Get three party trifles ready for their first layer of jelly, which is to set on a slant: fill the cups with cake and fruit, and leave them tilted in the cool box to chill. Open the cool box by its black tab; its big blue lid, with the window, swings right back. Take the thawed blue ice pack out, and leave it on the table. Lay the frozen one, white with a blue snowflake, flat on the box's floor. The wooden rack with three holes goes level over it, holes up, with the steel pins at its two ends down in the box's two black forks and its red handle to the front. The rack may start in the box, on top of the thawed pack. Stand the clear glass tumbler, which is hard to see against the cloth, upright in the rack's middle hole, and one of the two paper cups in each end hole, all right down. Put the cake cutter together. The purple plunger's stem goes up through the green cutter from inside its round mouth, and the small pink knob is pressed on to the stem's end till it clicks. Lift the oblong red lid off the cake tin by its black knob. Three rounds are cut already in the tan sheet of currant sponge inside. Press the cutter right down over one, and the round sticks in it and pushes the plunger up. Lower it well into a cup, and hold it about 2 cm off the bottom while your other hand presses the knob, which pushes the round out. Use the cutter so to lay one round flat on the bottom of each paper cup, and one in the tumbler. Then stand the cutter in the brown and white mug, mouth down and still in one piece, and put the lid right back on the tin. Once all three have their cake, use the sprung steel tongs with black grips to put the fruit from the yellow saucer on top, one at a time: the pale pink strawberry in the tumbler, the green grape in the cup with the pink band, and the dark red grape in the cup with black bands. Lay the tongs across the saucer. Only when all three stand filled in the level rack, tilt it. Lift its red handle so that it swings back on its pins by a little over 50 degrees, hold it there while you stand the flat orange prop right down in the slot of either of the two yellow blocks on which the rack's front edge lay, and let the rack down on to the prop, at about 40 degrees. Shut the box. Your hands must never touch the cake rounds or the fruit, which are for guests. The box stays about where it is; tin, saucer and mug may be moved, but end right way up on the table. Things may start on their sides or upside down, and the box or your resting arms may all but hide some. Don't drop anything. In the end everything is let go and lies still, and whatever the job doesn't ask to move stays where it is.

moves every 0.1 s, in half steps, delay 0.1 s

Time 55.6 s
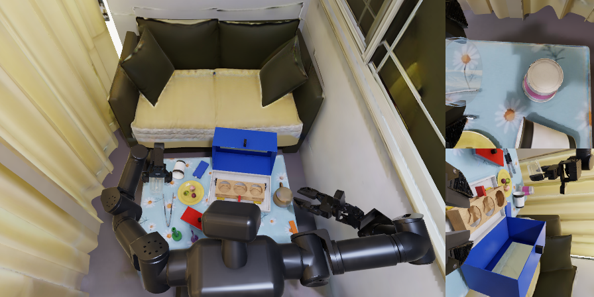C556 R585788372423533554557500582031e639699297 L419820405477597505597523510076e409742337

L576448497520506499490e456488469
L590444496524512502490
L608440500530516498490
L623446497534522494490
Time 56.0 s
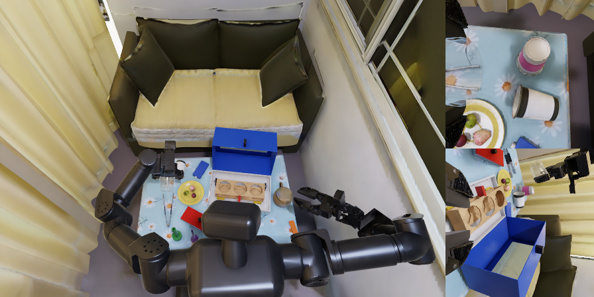C556 R585788372423533554557500582031e639699297 L434810406478595520597521508076e403743331

L622448499537524493490e483498485
L630456499539528487490e485496487
L626458501541532487490
L629470497539536483490
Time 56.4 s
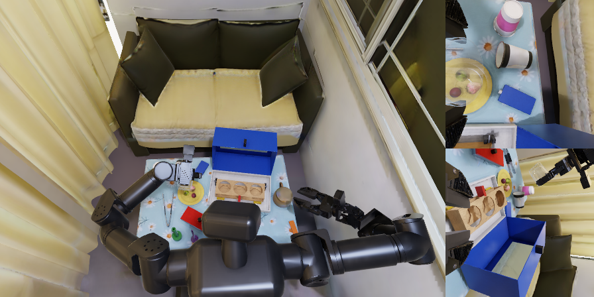C556 R585788372423533554557500582031e639699297 L463799406493585552599512493075e400745327

L631482493540538479490
L625488497538538477490
L617496494536538478490
L609506494534538478490
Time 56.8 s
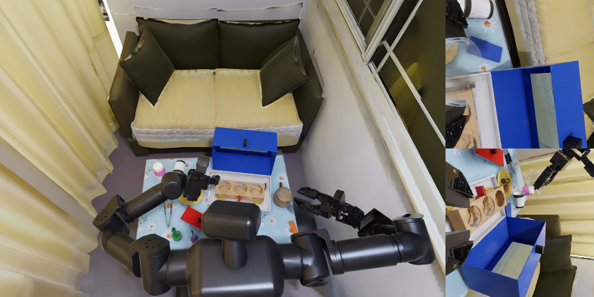C556 R585788372423533554557500582031e639699297 L489795406522566571595503468075e401751322

L607514489532538478490
L605522491532540476490e515548461
L607528491530542474490e527554462
L599540491528538476490
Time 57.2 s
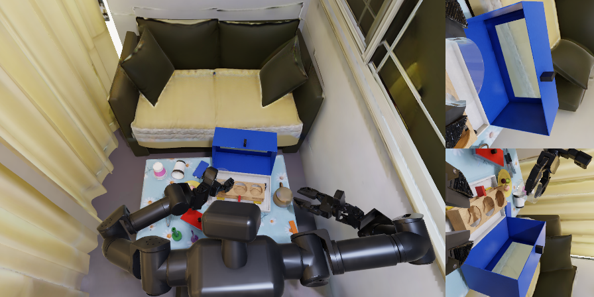C556 R585788372423533554557500582031e639699297 L511797405554542573581498441075e404759316

L595542495528536476490
L585548492526534478490
L575548495523530482490
L554540496517522487490
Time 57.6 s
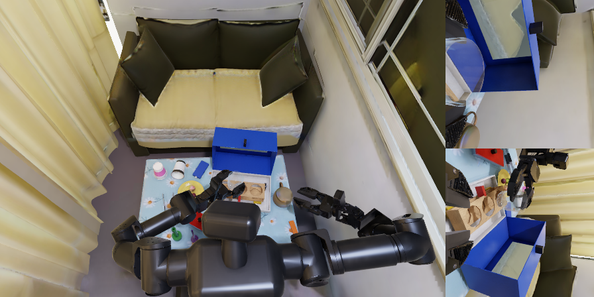C556 R585788372423533554557500582031e639699297 L528805404576518562563499423075e413768313

L542528497511516491490e552532498
L520512499506508494490e530520496
L506500502
L500494504
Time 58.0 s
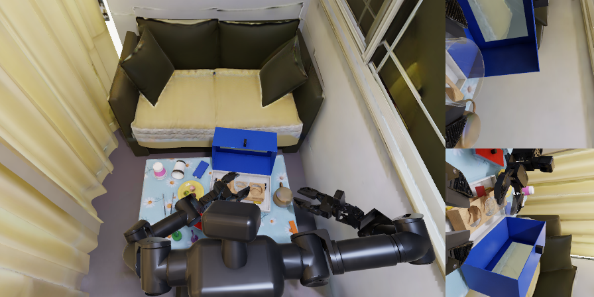C556 R585788372423533554557500582031e639699297 L533809403581512557558501418075e420773313

L502494502
L502494502
L500496502
hold
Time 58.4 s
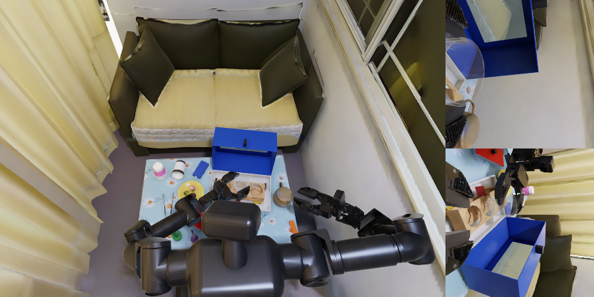C556 R585788372423533554557500582031e639699297 L533808403581512558558501418075e420773313

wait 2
L500500500494500498490
L498502500490500495490
L498502500492500495490
hold
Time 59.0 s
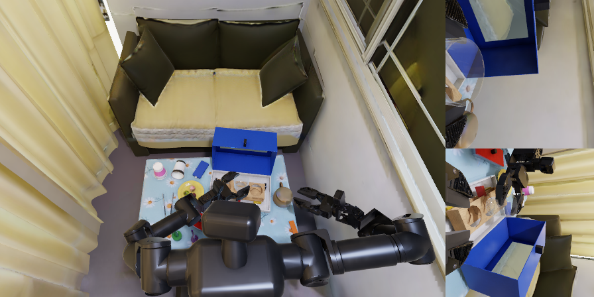C556 R585788372423533554557500582031e639699297 L533808403581512557558497418075e420773313

L500506498
L500508498
L500510498
L502512498
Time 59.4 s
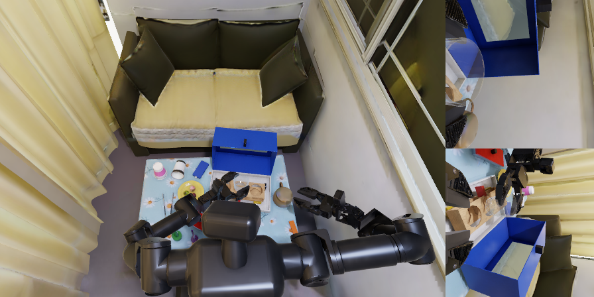C556 R585788372423533554557500582031e639699297 L533809403581512557558496419075e420773313

L502514498
L502514496
L500516496
L502516496
